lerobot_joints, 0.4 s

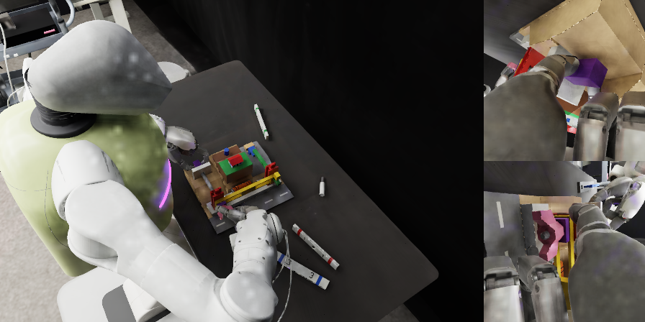R joints 78 -63 -24 105 -40 15 -12, 288 -120 69, -52 71 -46, -65 2 76, 59, tips -48 -58 203, -45 -126 202, -20 -74 103, 1 -77 96, 20 -84 87. L joints -14 -47 61 127 -133 8 -23, 292 80 70, 16 -48 -86, 99 10 12, 19, tips -43 79 197, -42 108 198, -20 74 102, 0 76 96, 18 82 86. Camera 68 -598 1023, 30 52 -80, 86 -50 0
{"right_j1.pos": 77.8, "right_j2.pos": -62.6, "right_j3.pos": -23.6, "right_j4.pos": 104.8, "right_j5.pos": -40.1, "right_j6.pos": 15.3, "right_j7.pos": -11.8, "right_grip.pos": 62, "right_thumb_x.pos": -48.5, "right_thumb_y.pos": -58.0, "right_thumb_z.pos": 203.4, "right_index_x.pos": -44.7, "right_index_y.pos": -126.3, "right_index_z.pos": 202.0, "right_middle_x.pos": -19.7, "right_middle_y.pos": -74.3, "right_middle_z.pos": 102.9, "right_ring_x.pos": 0.9, "right_ring_y.pos": -77.1, "right_ring_z.pos": 96.3, "right_little_x.pos": 20.2, "right_little_y.pos": -84.0, "right_little_z.pos": 86.6, "left_j1.pos": -14.0, "left_j2.pos": -46.8, "left_j3.pos": 61.0, "left_j4.pos": 127.5, "left_j5.pos": -132.5, "left_j6.pos": 7.7, "left_j7.pos": -22.8, "left_grip.pos": 20, "left_thumb_x.pos": -43.1, "left_thumb_y.pos": 78.9, "left_thumb_z.pos": 197.0, "left_index_x.pos": -41.8, "left_index_y.pos": 107.9, "left_index_z.pos": 197.8, "left_middle_x.pos": -19.6, "left_middle_y.pos": 73.8, "left_middle_z.pos": 101.7, "left_ring_x.pos": 0.2, "left_ring_y.pos": 75.8, "left_ring_z.pos": 96.3, "left_little_x.pos": 17.6, "left_little_y.pos": 81.9, "left_little_z.pos": 86.2}

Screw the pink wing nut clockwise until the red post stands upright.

{"right_j1.pos": 75.7, "right_j2.pos": -68.3, "right_j3.pos": -25.2, "right_j4.pos": 112.7, "right_j5.pos": -56.1, "right_j6.pos": -0.1, "right_j7.pos": -5.9, "right_grip.pos": 65, "right_thumb_x.pos": -48.2, "right_thumb_y.pos": -58.8, "right_thumb_z.pos": 203.4, "right_index_x.pos": -44.3, "right_index_y.pos": -125.5, "right_index_z.pos": 201.9, "right_middle_x.pos": -19.7, "right_middle_y.pos": -74.3, "right_middle_z.pos": 102.9, "right_ring_x.pos": 0.9, "right_ring_y.pos": -77.1, "right_ring_z.pos": 96.3, "right_little_x.pos": 20.2, "right_little_y.pos": -84.0, "right_little_z.pos": 86.6, "left_j1.pos": -14.0, "left_j2.pos": -46.8, "left_j3.pos": 61.0, "left_j4.pos": 127.5, "left_j5.pos": -132.5, "left_j6.pos": 7.7, "left_j7.pos": -22.8, "left_grip.pos": 0, "left_thumb_x.pos": -43.5, "left_thumb_y.pos": 78.1, "left_thumb_z.pos": 197.4, "left_index_x.pos": -41.7, "left_index_y.pos": 107.6, "left_index_z.pos": 197.7, "left_middle_x.pos": -19.6, "left_middle_y.pos": 73.8, "left_middle_z.pos": 101.7, "left_ring_x.pos": 0.2, "left_ring_y.pos": 75.8, "left_ring_z.pos": 96.3, "left_little_x.pos": 17.6, "left_little_y.pos": 81.9, "left_little_z.pos": 86.2}
